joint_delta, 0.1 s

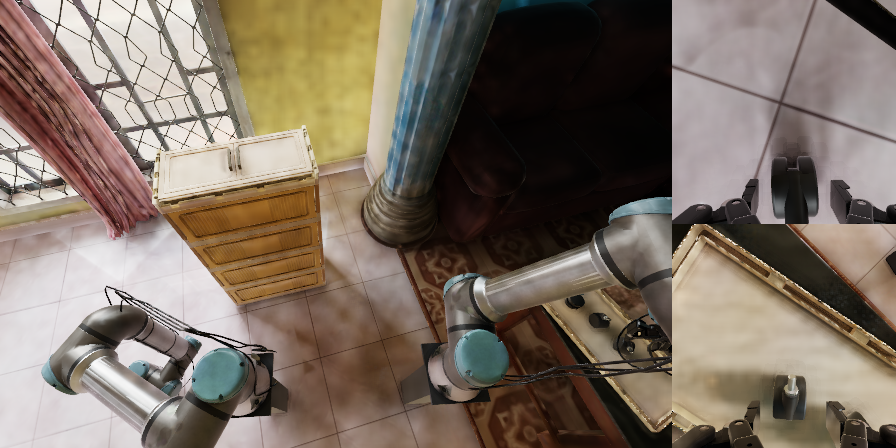R joints -8 -62 109 -137 -90 -65, 50 -881 602, 0 0 -100, 54 84 0, 57. L joints 151 12 87 -190 -90 31, 100 757 35, 0 0 -100, -50 86 0, 62. Camera -124 43 1628, 54 -3 -84, -6 -100 0

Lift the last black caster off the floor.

R501478492528500501499 L501509488508498505460
